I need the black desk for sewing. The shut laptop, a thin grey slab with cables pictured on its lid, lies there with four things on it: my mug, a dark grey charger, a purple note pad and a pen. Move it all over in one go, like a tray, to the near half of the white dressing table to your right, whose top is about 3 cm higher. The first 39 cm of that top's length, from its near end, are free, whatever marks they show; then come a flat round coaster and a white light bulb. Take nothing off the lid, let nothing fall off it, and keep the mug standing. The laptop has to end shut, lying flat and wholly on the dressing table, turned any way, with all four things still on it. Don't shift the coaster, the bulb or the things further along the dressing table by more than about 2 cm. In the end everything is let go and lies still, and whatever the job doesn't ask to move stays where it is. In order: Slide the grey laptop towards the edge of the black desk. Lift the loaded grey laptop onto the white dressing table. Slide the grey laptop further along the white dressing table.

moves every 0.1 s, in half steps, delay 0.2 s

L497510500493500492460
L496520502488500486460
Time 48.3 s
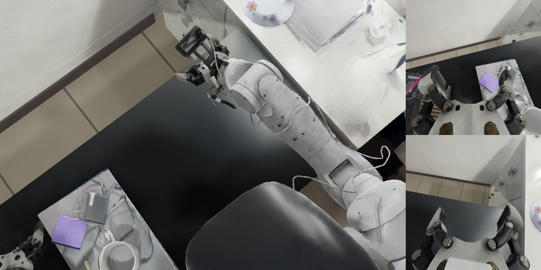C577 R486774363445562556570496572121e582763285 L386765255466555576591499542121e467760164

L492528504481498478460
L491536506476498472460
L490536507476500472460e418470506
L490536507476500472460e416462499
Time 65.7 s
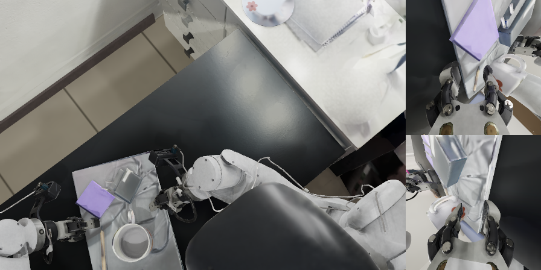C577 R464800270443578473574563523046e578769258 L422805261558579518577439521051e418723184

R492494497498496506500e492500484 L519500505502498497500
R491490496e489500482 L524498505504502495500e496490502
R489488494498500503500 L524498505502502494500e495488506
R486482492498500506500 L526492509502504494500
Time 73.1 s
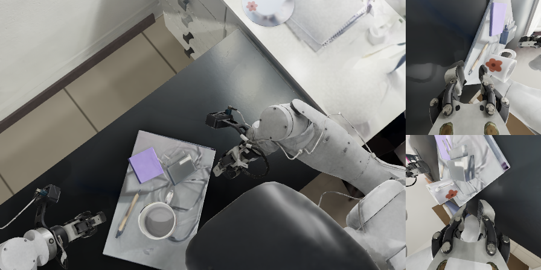C577 R504790291449578464570562535023e608758277 L430795263554574540570434527030e415713169

R492496564509476494500e476460597 L504496428496464492500
R482500564510474493500 L515498431496462495500
R471502558510474493500 L522500431496462495500
R452502554510474493500e429468574 L536502432496464492500
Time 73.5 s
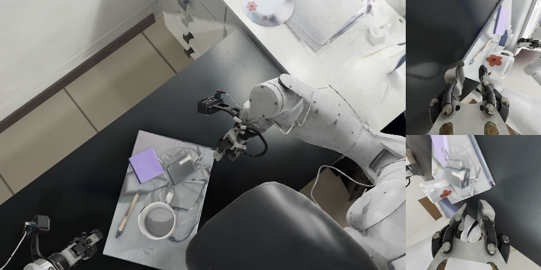C577 R504790302459582461565556551023e604752293 L429794251544573552558432545030e418706153

R441502548509474494500e425454579 L544504435495464494500
R436504544510474493500 L552508441495466494500
R433506542510476493500 L558508446496468492500
R450502523507484498500 L542506461495478494500
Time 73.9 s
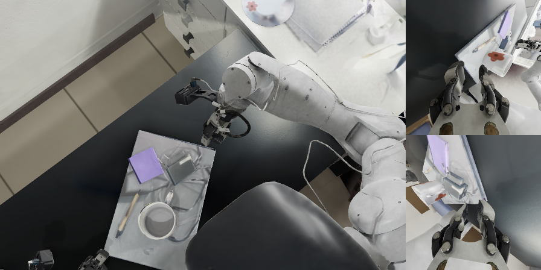C577 R496792312471587460557549566023e591746307 L435794238531572562541431560030e423696141

R458506513504490498500 L545512474496482495500
R458516506502490497500e449474521 L545514487498480496500
R454514501502488497500e447470520 L553516483498482493500
R465510506504490498500 L541512489498486496500
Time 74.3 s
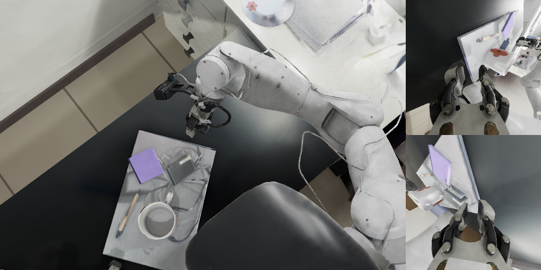C577 R487794316478589461551545573023e577741313 L444796232522573565528431567030e425692137

R473508499503494500500 L534510495498492496500
R478508496 L530510500500494497500
R482506494e486476515 L523508503
R485506496500496500500e488470519 L522508501498498499500
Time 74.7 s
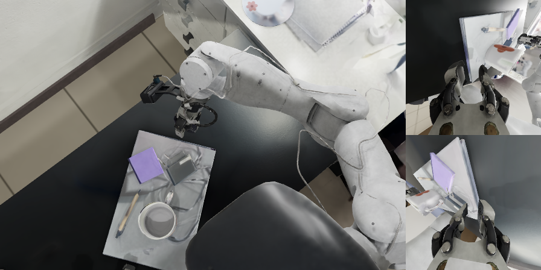C577 R481796317481590462548543577023e569737315 L451798230518573566520432570030e425693137

R494506505 L516506502498496499500
R490506503 L516506502
R485504494 L516506502
R488504493502498501500e490480510 L516506502498498499500
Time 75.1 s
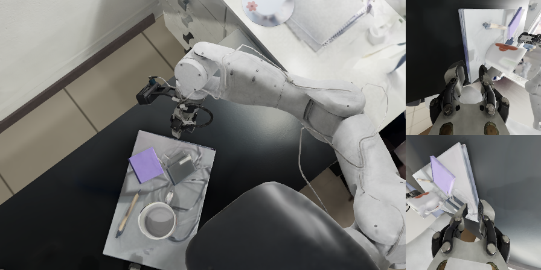C577 R479797317482591462547542578023e567734317 L455800231516573566518432571030e425696138

R492502497e494480511 L509502502
L506500499
hold
hold
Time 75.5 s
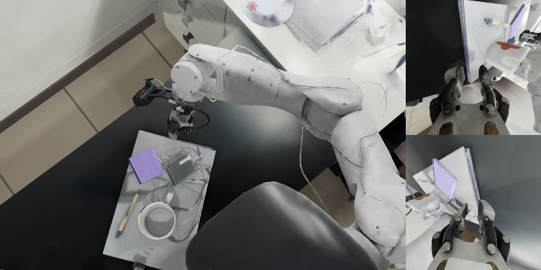C577 R477798316482591462546542578023e565732318 L457801231516573566517432571030e424697139

hold
R498506496 L503502502
R495510494498498499500 L504506505
R494514491 L502510507
R496512492 L499508504
R498512493e494484508 L499510504
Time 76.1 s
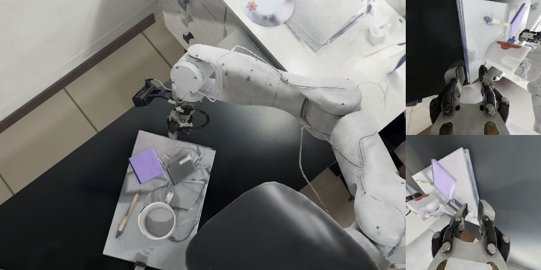C577 R477799316482591462546542578023e565732318 L457801232516573566517432571030e424698139

R499514492e494482508 L501512506
R503512500 L500512503
R500512500 L500510503
R498514499 L499510504
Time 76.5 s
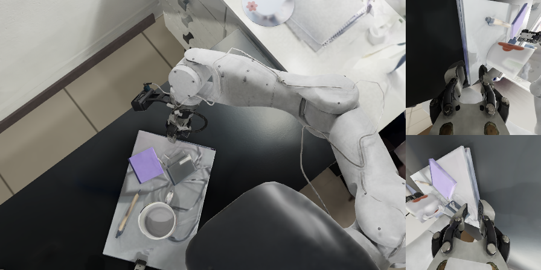C577 R476801314483591461545542579023e564730319 L458803233516573566517432571030e423700140

R499510494 L500506503
R499510494e495490504
R498510496e494488505
R503510502
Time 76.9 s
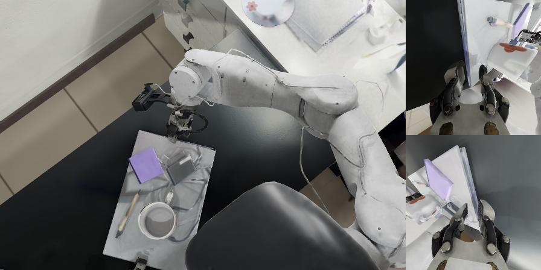C577 R476803314483590461545542578023e563730319 L458804233516573566517432571030e423702141

R502510501
R500512500
R500500500
hold
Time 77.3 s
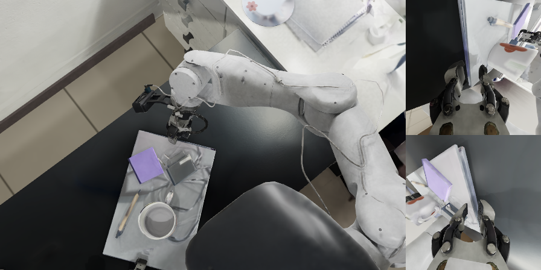C577 R476804314483590461545543579023e563729319 L458805233516573566517432571030e423702141

hold
hold
hold
hold
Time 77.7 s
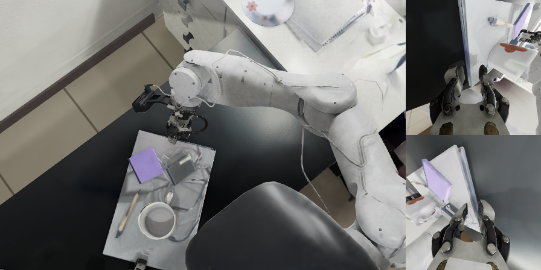C577 R476804314483591461545542578023e563729319 L458805233516573566517432571030e423702141

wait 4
L500502503
L501504506503500500500
L502506504
L502508501
L500506500
L500506500
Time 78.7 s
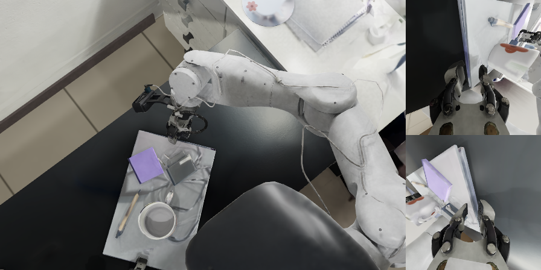C577 R476804314483591461545542578023e563729319 L458806234516573567517431571030e423703142

L500506500
L502508501
L499508502
L500506500
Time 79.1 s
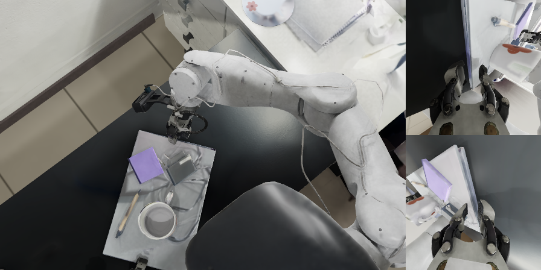C577 R476804314483591461545542578023e563729319 L458807234516573567517431571030e423704142

L500508500
L500500500
L500500500
L498498499
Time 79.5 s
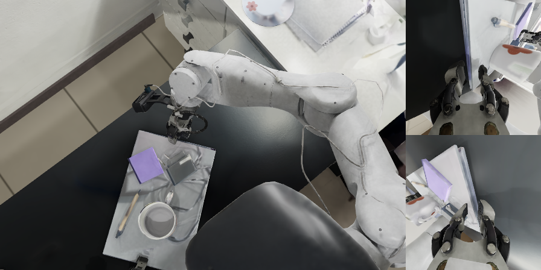C577 R476804314483591461545542578023e563729319 L458808235516572567517431570029e423705143

hold
hold
L497498500
L497496500
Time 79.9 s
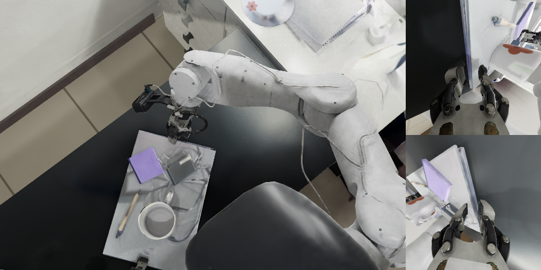C577 R476804314483591461545542578023e563729319 L458808235516573567517431571029e423705143

L498496503
L500496507
L502498511
L503498512
Re498486506 L503496512
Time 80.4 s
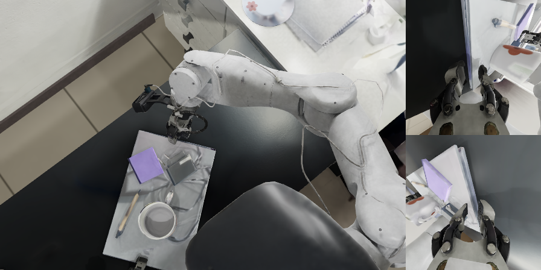C577 R476804314483591461545542578023e563729319 L458808235516573566517432571029e423705143

Re500484507 L500498513
L502498514
L502498514
L500498513
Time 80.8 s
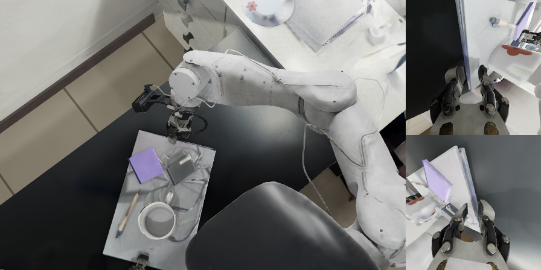C577 R476804314482591461545542578022e563727320 L458807236516573566517432571029e422706144

L500496513
L500500500
L500500500500500500500
L500498500
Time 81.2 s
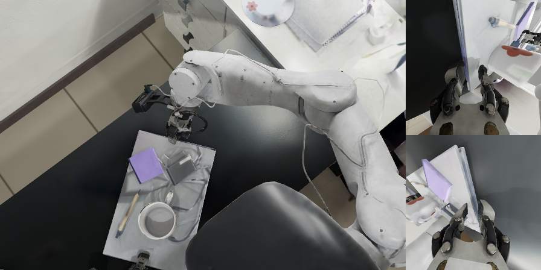C577 R476804314483591461545542579022e563727320 L459808237516573566517432571029e422706144

hold
R500494500 L500496503
R500488500 L501496506
R500486500 L501494506
